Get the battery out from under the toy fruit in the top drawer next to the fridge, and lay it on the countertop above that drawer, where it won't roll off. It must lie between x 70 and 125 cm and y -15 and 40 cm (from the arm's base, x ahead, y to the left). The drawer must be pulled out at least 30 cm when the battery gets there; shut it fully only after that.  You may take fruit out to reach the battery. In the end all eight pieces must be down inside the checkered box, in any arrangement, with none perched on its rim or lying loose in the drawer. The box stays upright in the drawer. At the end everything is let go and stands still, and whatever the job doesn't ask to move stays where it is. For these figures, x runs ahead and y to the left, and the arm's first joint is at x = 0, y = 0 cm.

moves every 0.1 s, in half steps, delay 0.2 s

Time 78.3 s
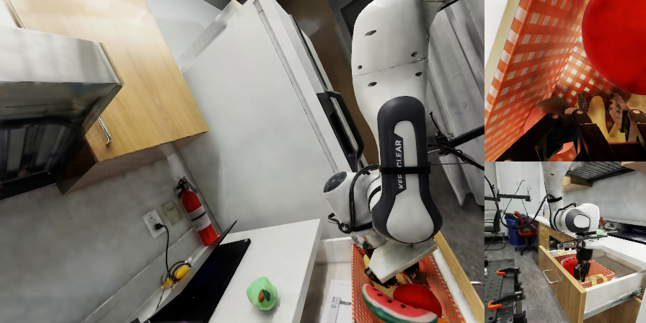C504 R557631372518598505402518504026e596474323

hold
R499502502500500500491
R500502500500500500491
R500502500500500500488
R500504500500500500495
R500502500500500500484
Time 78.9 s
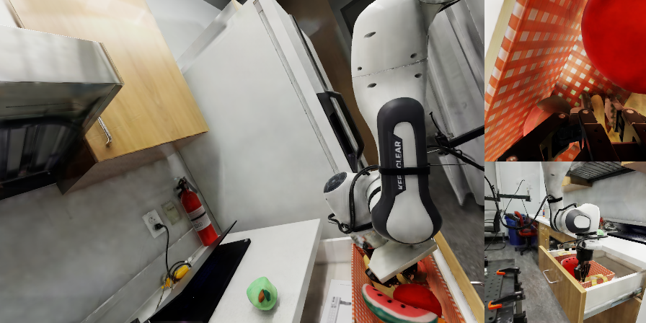C504 R557632372518598505402518504014e595474323

R500502500500500500488
R500500500500500500491
R500500500500500500492
R500500500500500500492
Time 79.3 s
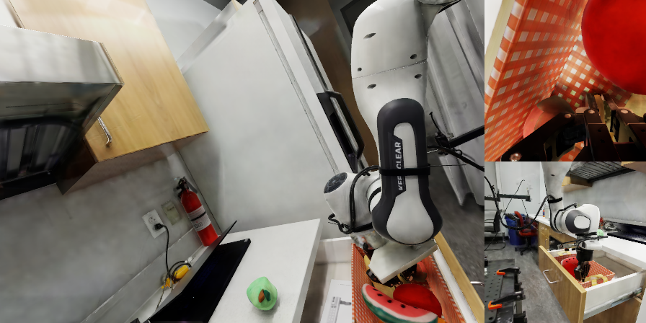C504 R557632372518598505402518504008e595474323

R500500500500500500492
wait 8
R504492498
R507484497
R508466495
R508448495
R509426494
R512410491
R514380488
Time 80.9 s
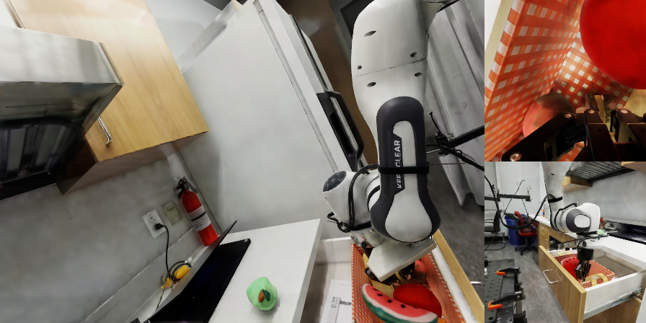C504 R556628374518598506402517504008e598471322

R518358483
R504344481
R489338479
R447362479
